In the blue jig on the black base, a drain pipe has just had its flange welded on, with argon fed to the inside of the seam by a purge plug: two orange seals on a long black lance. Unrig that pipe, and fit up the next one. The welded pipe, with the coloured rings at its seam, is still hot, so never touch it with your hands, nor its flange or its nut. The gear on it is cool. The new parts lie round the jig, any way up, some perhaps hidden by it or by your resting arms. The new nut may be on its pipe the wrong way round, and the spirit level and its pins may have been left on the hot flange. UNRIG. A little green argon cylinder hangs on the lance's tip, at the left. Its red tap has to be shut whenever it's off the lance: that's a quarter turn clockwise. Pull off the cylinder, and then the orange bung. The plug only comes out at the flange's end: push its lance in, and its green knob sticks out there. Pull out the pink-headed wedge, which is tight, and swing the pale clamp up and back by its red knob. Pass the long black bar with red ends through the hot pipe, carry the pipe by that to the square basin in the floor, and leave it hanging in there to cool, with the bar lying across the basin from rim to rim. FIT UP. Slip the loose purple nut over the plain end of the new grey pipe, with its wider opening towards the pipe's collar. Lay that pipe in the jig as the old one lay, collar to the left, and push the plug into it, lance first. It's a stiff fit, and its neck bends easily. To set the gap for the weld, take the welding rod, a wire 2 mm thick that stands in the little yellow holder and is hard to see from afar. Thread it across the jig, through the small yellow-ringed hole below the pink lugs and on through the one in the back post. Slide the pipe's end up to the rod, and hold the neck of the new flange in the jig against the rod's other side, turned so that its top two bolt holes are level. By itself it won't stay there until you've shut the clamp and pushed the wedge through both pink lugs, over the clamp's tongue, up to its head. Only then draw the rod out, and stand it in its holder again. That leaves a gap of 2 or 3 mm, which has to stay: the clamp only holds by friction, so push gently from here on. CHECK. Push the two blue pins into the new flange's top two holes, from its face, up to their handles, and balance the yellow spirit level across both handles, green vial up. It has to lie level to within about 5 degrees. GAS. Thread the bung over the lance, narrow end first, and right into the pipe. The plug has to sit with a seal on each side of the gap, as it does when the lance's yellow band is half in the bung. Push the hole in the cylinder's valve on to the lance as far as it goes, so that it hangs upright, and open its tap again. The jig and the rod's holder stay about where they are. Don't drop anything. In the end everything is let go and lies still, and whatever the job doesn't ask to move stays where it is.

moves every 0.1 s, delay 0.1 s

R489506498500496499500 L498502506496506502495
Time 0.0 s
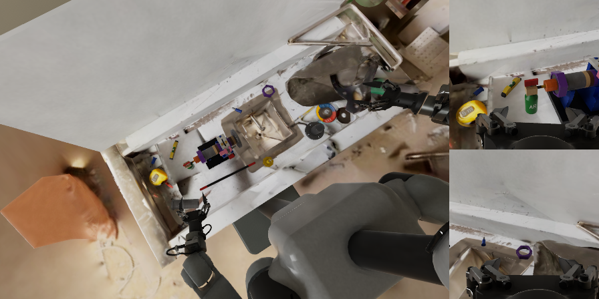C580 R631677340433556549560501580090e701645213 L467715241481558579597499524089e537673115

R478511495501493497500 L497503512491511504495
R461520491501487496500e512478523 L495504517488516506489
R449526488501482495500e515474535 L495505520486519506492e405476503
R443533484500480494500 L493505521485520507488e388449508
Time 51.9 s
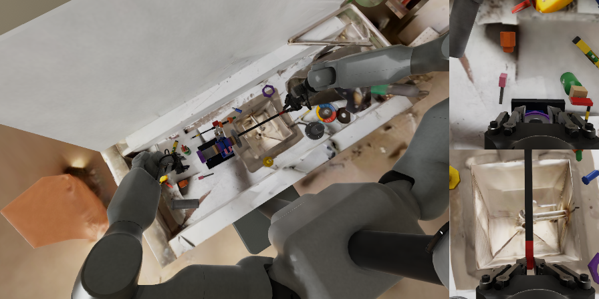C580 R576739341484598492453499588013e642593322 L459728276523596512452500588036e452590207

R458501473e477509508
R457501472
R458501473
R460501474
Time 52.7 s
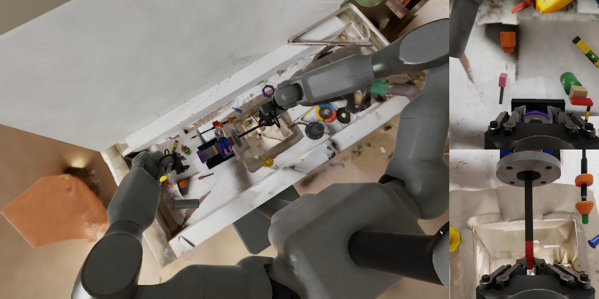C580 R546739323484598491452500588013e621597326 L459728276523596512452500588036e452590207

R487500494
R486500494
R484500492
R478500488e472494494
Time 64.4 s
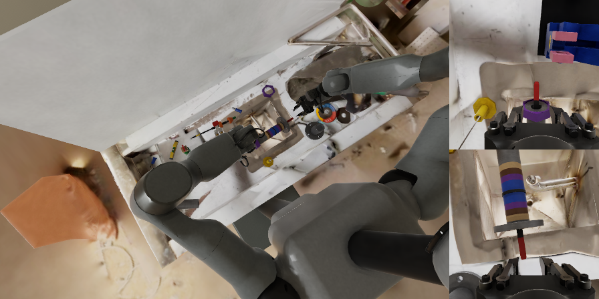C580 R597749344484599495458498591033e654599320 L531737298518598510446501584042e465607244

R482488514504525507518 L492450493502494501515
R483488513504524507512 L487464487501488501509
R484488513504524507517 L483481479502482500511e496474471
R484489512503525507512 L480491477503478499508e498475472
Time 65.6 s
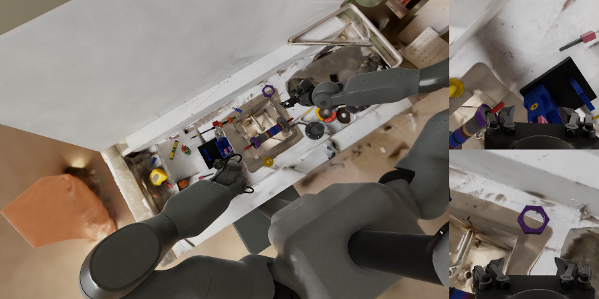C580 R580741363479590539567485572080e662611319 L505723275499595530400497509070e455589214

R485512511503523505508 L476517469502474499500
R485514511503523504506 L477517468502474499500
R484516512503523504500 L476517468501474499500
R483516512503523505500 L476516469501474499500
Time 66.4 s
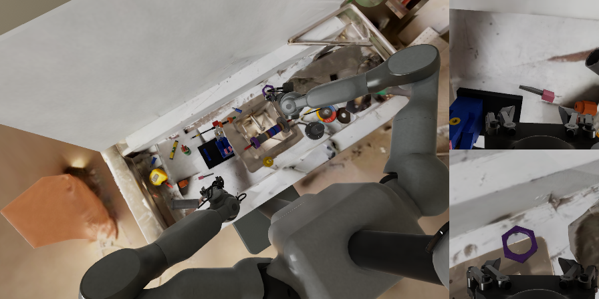C580 R570750375500583556600494508089e637626330 L483736252478593528423501436070e445607196

R484514509503519504500 L473517471502473499500
R486512508502516503500e480529500 L473516471502473500500e497527461
R491507503501509502500e493523498 L473516470501473500500e499529458
R495504500 L474516473502473499500
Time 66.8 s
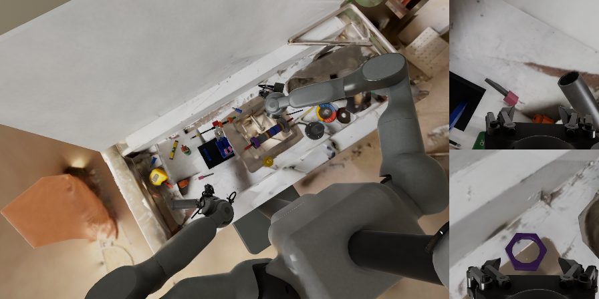C580 R565755379511581558598500482089e627636331 L472743240469593520453504412070e443617183

L472516473503473500500
L472515473503473500500
R500499502 L475514476502476500500e507518466
Re505506499 L477512480502480500500e511525460
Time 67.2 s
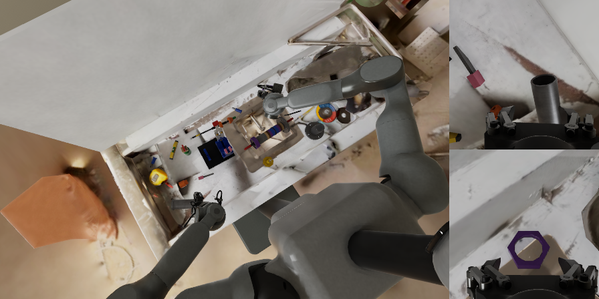C580 R564756378511581558598501480089e627638331 L462749229464593510490507401070e445624170

Re505506499 L487506488501488500500
R501501499 L495501496500496500500
hold
hold
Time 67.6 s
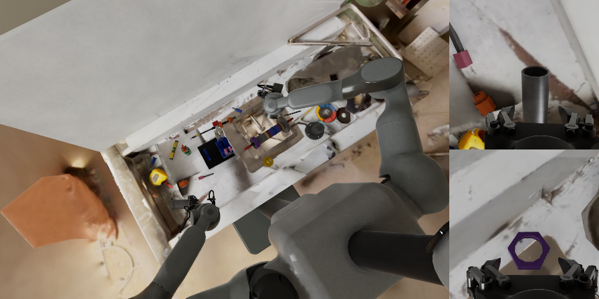C580 R564756379511581558598501480089e627640330 L457751225463593506504508400070e447630161

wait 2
R502509507 L495510501
R503518514 L491521502
R505524517 L487526502
R504525515 L486526502
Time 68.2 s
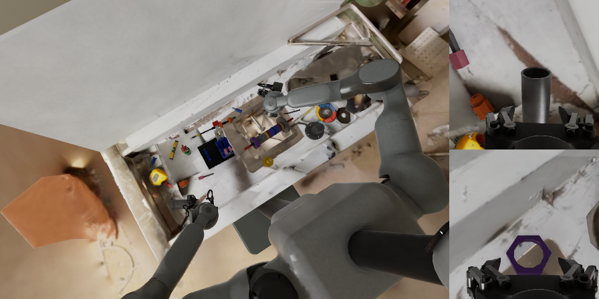C580 R565759382511581558598501480089e627641330 L456755225463593506504508400070e446631163

R502518510 L489518501
R501512505 L494511500
R498505502499500500460 L498505501500500500460
R498502500499500500460 L499502501501500500460
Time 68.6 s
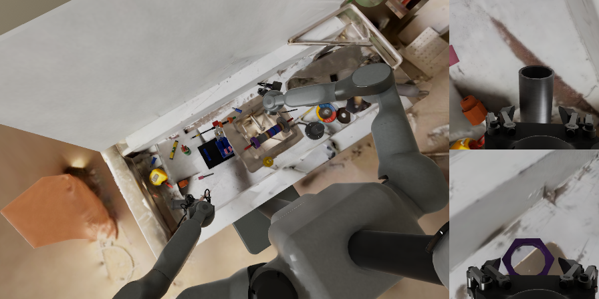C580 R567766387512581558598500480084e625646329 L452763225463593506504508400065e445633168

R498500500500500500460e501505499 L500500502501500500460
R498500499500500500460e502504499 L500500500500500500460
R500501499500500500460 L500500500500500500460
R501501500500500500460 L501500500500500500460
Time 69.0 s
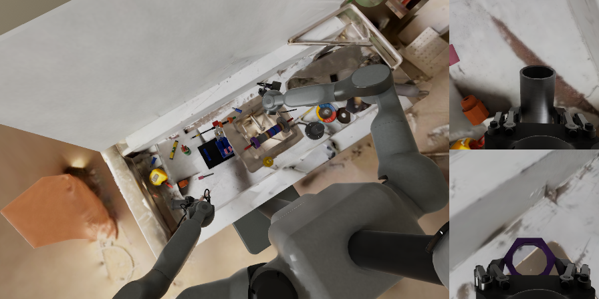C580 R566766387512581558598500480076e626647329 L451763226463593507504509400048e445633167

R500493500 L500490500
R500485500 L500480500
R498488500 L501485503
R498495500 L502494503e499496502
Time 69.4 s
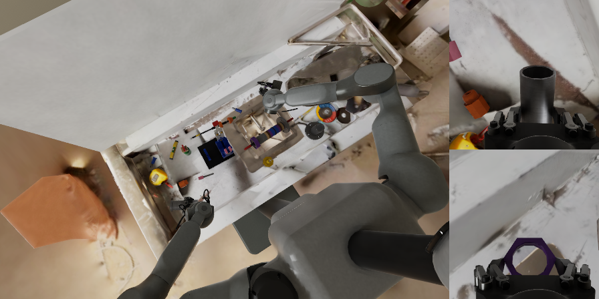C580 R567763387512581558598500480076e626645329 L451759225463593506504508400048e446632165

L501499501
L500499502
L500499502
L500499502
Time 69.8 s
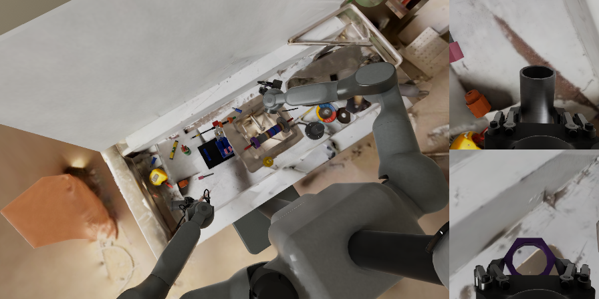C580 R566763387512581558598500480076e627645329 L451759225463593506504508400048e446631165

L500499502
L501499502
L501499502
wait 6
L509496505501499494490
L518493509503497488490
R495494488500492500490 L525487518506496483490
R490488475500484500490 L531485521507495479490
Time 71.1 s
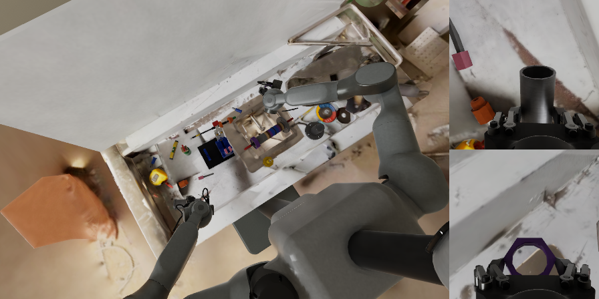C580 R566762386511581558598500482076e628644329 L458757227475597507508510401048e447630161

R486484462499477500490 L532483523508495477490
R485481456499474500490 L532483523507495477490
R486480454500473500490 L530484523507495478490
R486480454500473500490 L530485523507495478490
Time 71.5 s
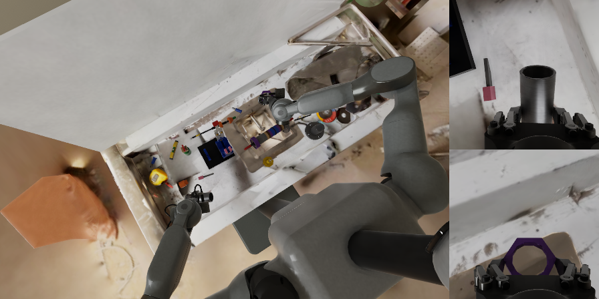C580 R560757373494581559599500510076e635638330 L472752234505599514518513403048e450629153

R486480454499473500490 L531488521506494478490
R485479455499473500490e528485494 L532490522506494478490
R485479456500473501490e527487493 L535494522506495477490
R486480455500474501490 L536496522506495477490
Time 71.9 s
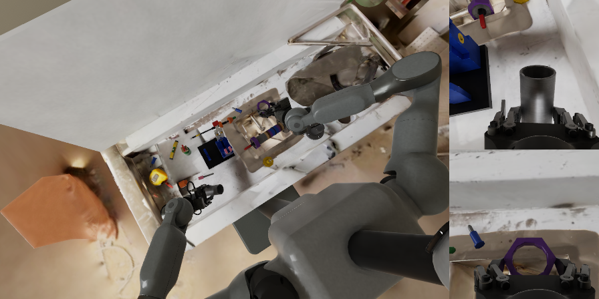C580 R552748352469581550585500553076e646630328 L489746245540588527532514406048e450629154

R487480455500474500490 L537499521506495477490
R485479456500473500490 L539502520505495477490
R485479457500473500490 L539504519505495477490e488506543
R484478457500474500490 L539504520505495477490e489509550
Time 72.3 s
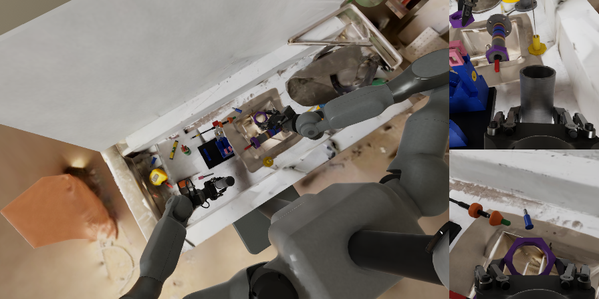C580 R547741335453581536561500579076e653625325 L504744254562569537542511410048e447631163

R484478457500474500490 L537505517504496478490
R483478457500473501490e508490496 L536505518505496479490
R484479458500474501490e504491497 L526508512503497485490
R484479458500474501490 L516510509502498490490e501515536
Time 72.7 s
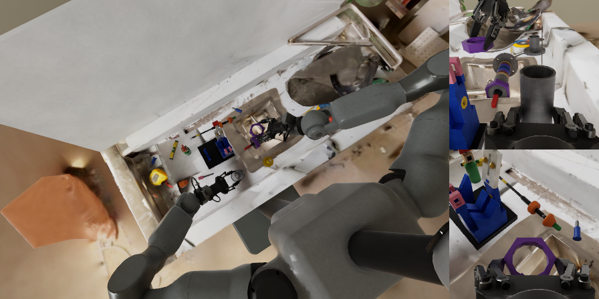C580 R539732314443581512521501598076e656618324 L523744263579540547550502414048e444638183

R483481457501473500490 L506512505501498495490e501507530
R483485456501473500490 L501515499
R482491455500472500490 L497511499
R483495456501472500490 L499507500
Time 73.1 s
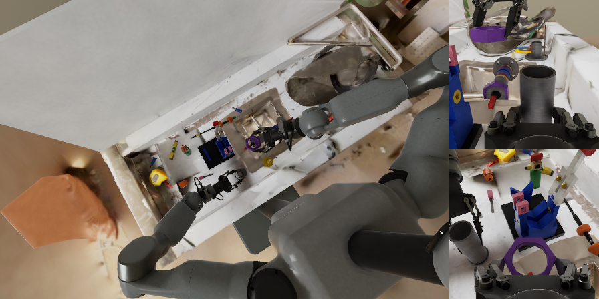C580 R533725295442581488482501598076e651613325 L525749265580534549552499414048e444643193

R482500458502473500490 L500503500500500500519e500499509
R482504456501472500490 L500500500501500500519e500497509
R482508455500472500490 L500500500500500500517
R482510455501472500490 L500501499500500500506
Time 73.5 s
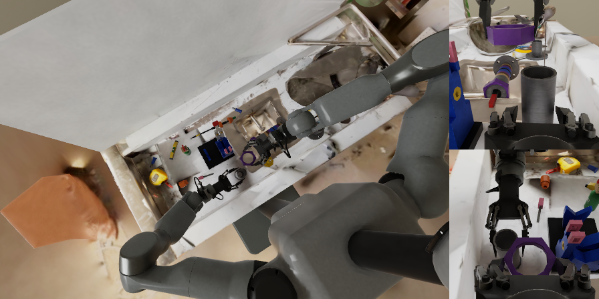C580 R528725279449580470449500586076e637610328 L525750266580534549552500415060e444643196

R485510461501476499490
R488508468500481499490e459508501
R492505483500490500490e480508501
R496502494
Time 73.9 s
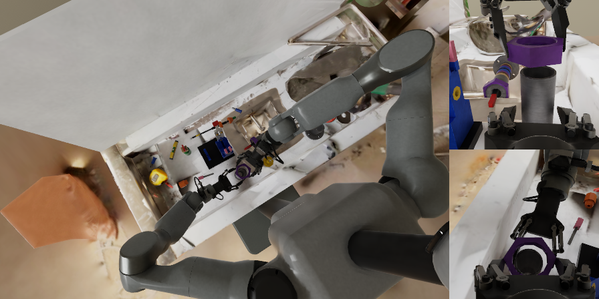C580 R522728264462581455423500564076e617610330 L525750265580534549552500415066e444643196

hold
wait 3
R499503501495500504490 L492497495
R500505501490500507490 L485493490
R504510505490501506490 L478492487
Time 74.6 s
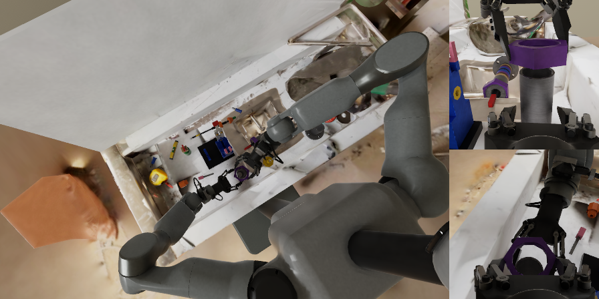C580 R520728261460576449421500561076e617613330 L524749264581534549552500414066e444642194

R504509504491502505490 L477490487
R503510503495501502490 L477491488500500500505
R503511503 L479492490500500500505
R501509502 L488495496
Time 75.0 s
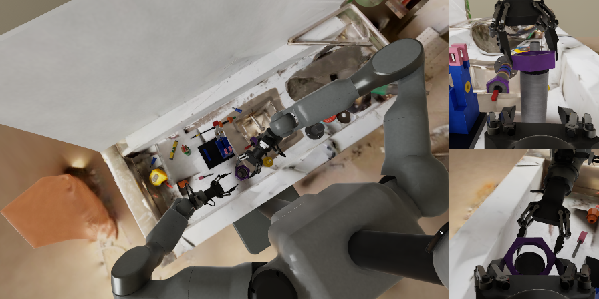C580 R521731262455568442422501562076e622620331 L515746258581534548551499414068e443638187

R501509500 L496498500
R500507499
R499504497
R498503497
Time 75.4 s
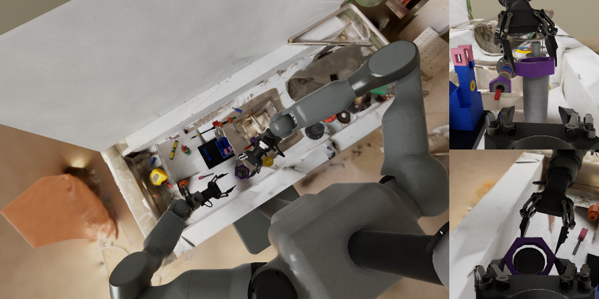C580 R521734262455568442421501562076e621622331 L513745257581534549552500414070e443638184

R498503497
R499504499503501498490e495501500
R500507500506501495490
R501505497507499494490
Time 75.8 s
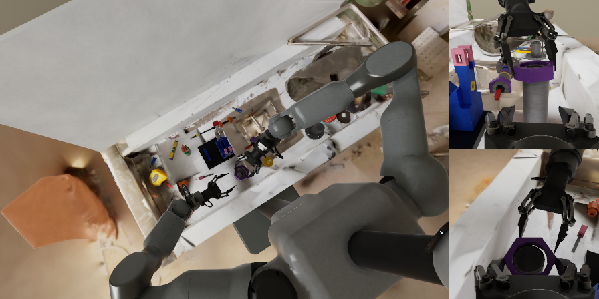C580 R521736262456571445422501563076e619622331 L513745257581534549552500414070e443638183

R500505499508499494490
R500506499506499495490
R501507498504499497490
R501513500504500497490
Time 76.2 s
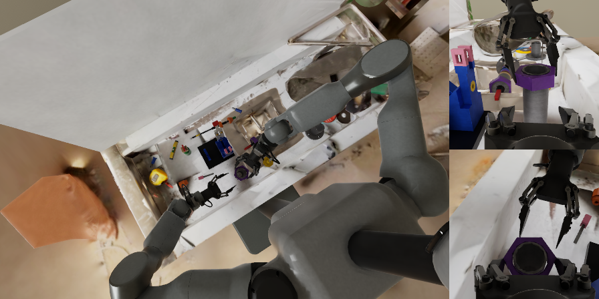C580 R521738262463579452422501562076e614620331 L513745258581534549552500414070e443638183

R502518500503500497490
R502528499
R501536500
R502540499
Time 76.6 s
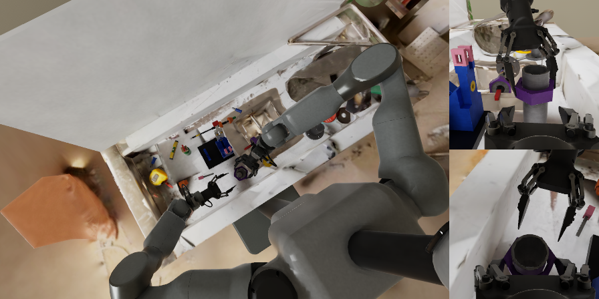C580 R521746263464582454422501562076e609623330 L513745258581534549552500414070e443638183

R502540499e493532498
R502533499e496527498
R501525498
R501516499
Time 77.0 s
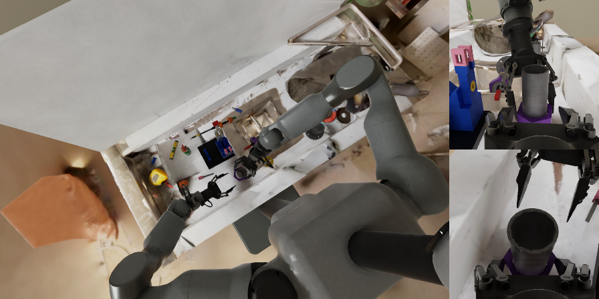C580 R521760263465582454422501562076e606633330 L513745258581534549552500414070e443638183

R502512499
R501506500501500500515
R501503500501500500515
R501501499500500500513
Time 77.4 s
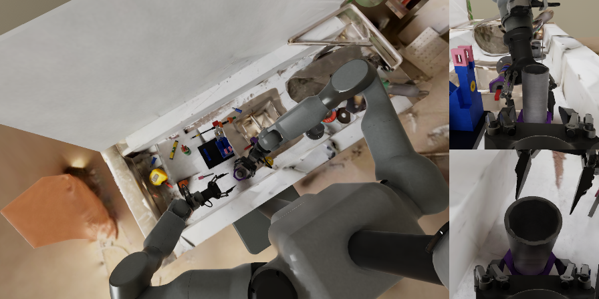C580 R521764263464582455422500563081e605636330 L513745258581534549552500414070e443638183

R501501498
R501501499
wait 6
R505490505
R509480510
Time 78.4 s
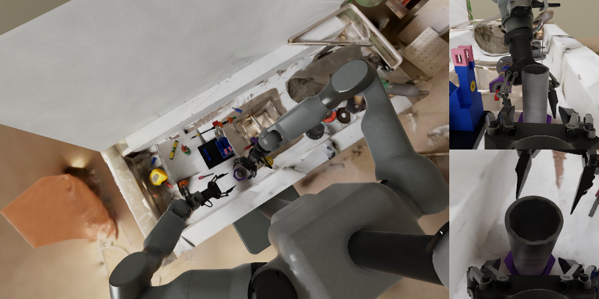C580 R521764262464582455422501563089e605636330 L513745258581534549552500414070e443638183

R510474515
R510474516
R509481517500501500496
R507488517500502500500
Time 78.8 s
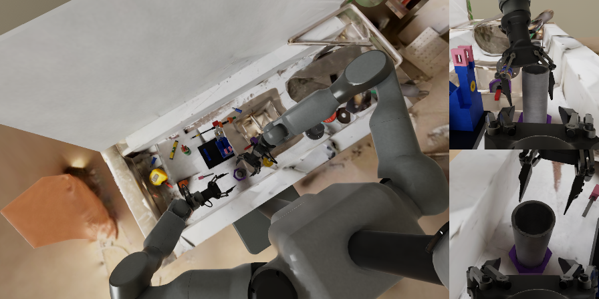C580 R525756266465582454422501562089e611629331 L513745258581534549552500414070e443638183

R509489527500505501486 L511504507
R513486537499507501488 L521508513
R518482552499509501477 L529509516
R519479561500510502483e554488496 L529510516
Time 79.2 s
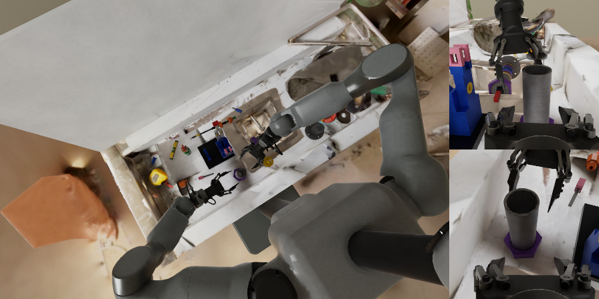C580 R530750278462581455425501566074e622624331 L518747261580534549552500415070e444640188

R514483569500512502479e549494494 L521507512
R508486570499513502487 L513504506e501501518
R497496571500513502482 L505503503499500501460e500497513
R489503571500512503488 L502501500499500501460
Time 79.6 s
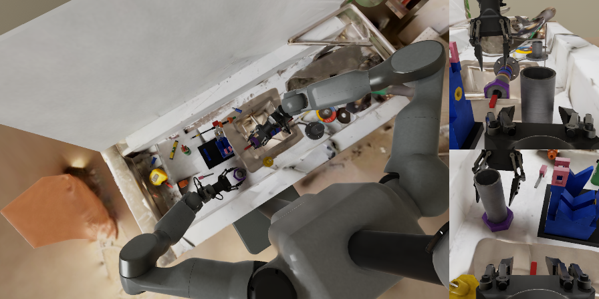C580 R535744303454579460436501577049e637621330 L525750266581534549552500415065e444643195

R482511566500511502489 L500500500500500500460
R479517562500511501494 L500500499500500500460
R476517556499510502495e479525503 L500500499500500500460
R477518554499509502500e478528502 L500500499500500500460
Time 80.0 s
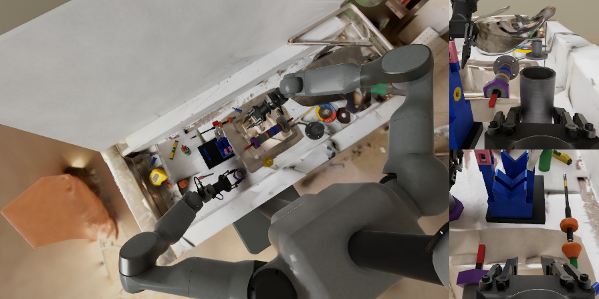C580 R528748329446578468449500586036e633626330 L525750266580534549552500415048e444643196

R481515543499507501500
R485511532500506500500 Le500497506
R491505516500503501500 L499493499499501502490e498489501
R496501504 L497486499498501503490
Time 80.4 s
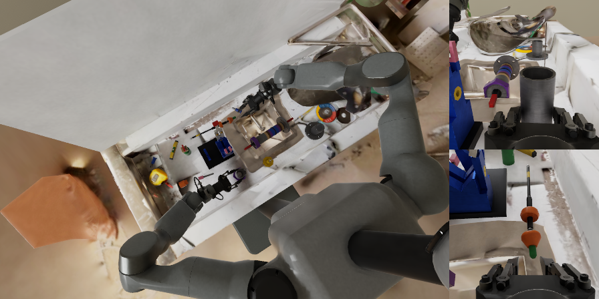C580 R522754345442577472457500590035e626634331 L525750265580535549552499415048e444641196

L489481499495501507490
L483482498492502512490
L478477499490504516490
L476475497488504518490
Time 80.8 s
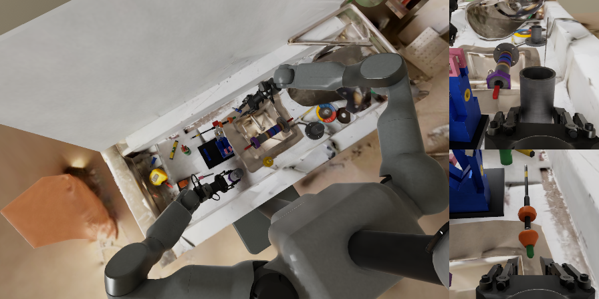C580 R521754345442576472457500590035e626635331 L518745263575552542550497413048e443630190

L473473500488504519490
L474474501488505519490
L473476508488505519490
L472478512487504519490
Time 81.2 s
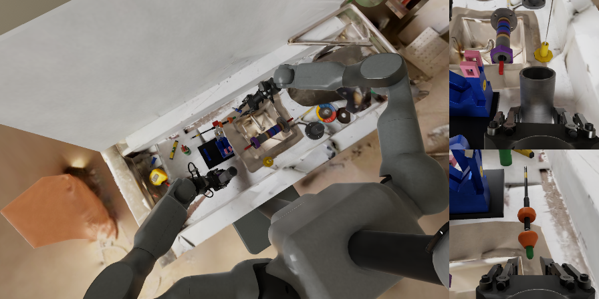C580 R521754345442576472457500590035e626635331 L506736262558577525546493412048e444613188

L470480520487504520490
L469481528488505520490
L467483538488505521490
L465485544488504521490
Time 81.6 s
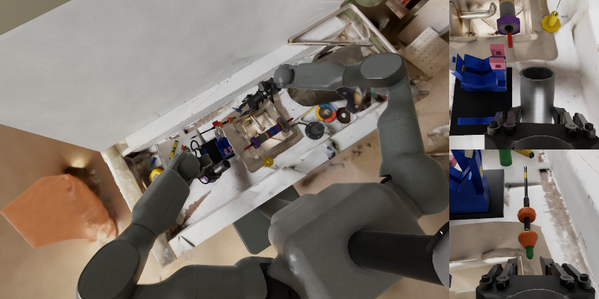C580 R521754345442576472457500590035e626635331 L496730267538592506543488411048e447601203

L469487544489504518490e531484564
L473491540491503516490
L485503530494502512490
L495510524496501508490
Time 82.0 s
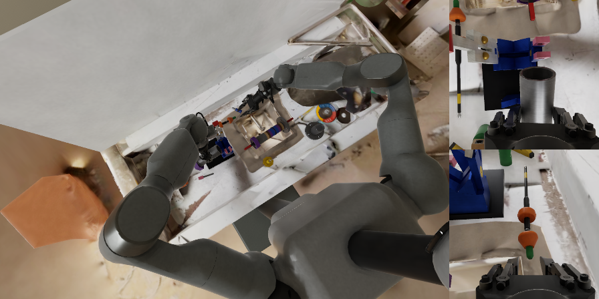C580 R521754345442576472457500590035e626635331 L484726282513598487542483411048e460593229

L503518513498500503490
L508521511e511510521
L505513505e509504513
L500503502
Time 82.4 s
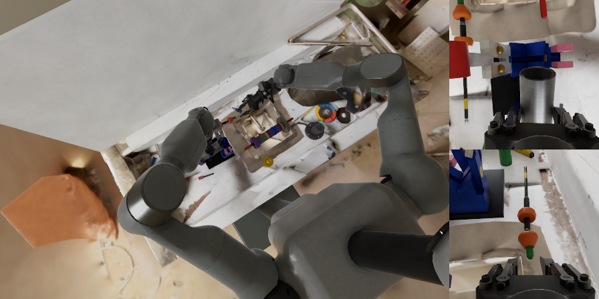C580 R521754345442576472457500590035e626635331 L486733289507599484542483411048e466597240

L497499502
L498499502
L498499501
hold
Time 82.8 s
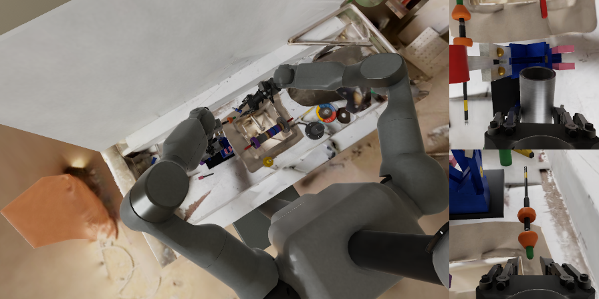C580 R521754345442576472457500590035e626635331 L485733290506599484542483411048e466597242

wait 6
L501506501500500500508
L503513502
L504516500
L504514499
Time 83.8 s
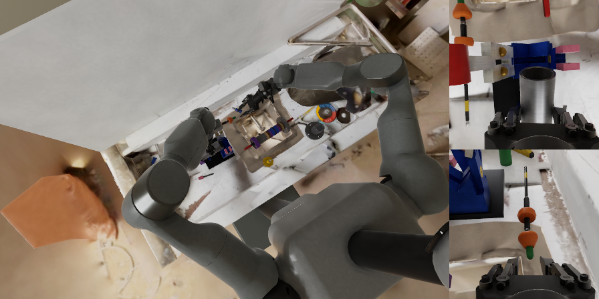C580 R521754345442576472457500590035e626635331 L485736290506599485542484411048e467599242

L503509500
L503508501499499500500
L502507501499498500500e505503507
L502506500
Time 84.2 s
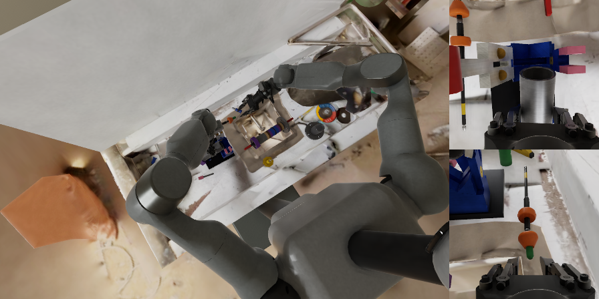C580 R521754345442576472457500590035e626635331 L486739290506599484543483411048e467602244

L501506499500499500500
L500507500500498501500
L500506499
L501506500500498500500
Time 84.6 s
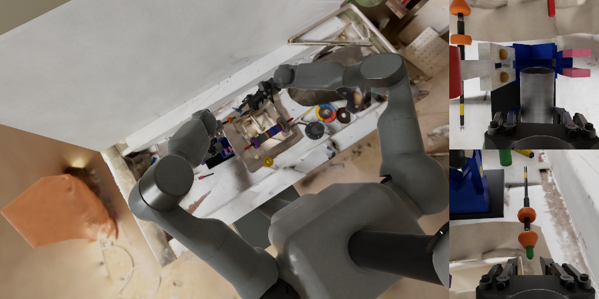C580 R521754345442576472457500590035e626635331 L487741290506599484545483412048e468602246

L501507500
L501506500e504501504
L500503500e504499504
L499502499
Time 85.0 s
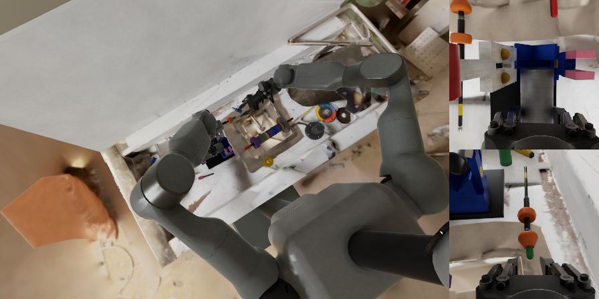C580 R521754345442576472457500590035e626635331 L487743290507598484547483413048e468603246

hold
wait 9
R493509498500496499500 L500501500500499501490
R486517497500492499500
R482523495501494500500
